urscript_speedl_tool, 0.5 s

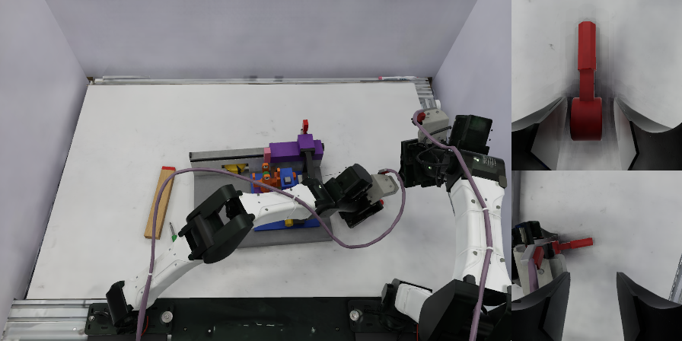R 356 754 449, -14 77 63, 98 1 20, 46. L 275 933 441, 70 67 27, 34 2 -94, 48. Camera 954, 0 86 52, 100 0 0

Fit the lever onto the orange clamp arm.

speedl(in_tool([0.000, 0.000, 0.000, 0.00, 0.00, 0.00]), a=5) # right
rq_move(120) # right
speedl(in_tool([0.004, 0.001, -0.003, -0.01, 0.00, 0.00]), a=5) # left
rq_move(255) # left
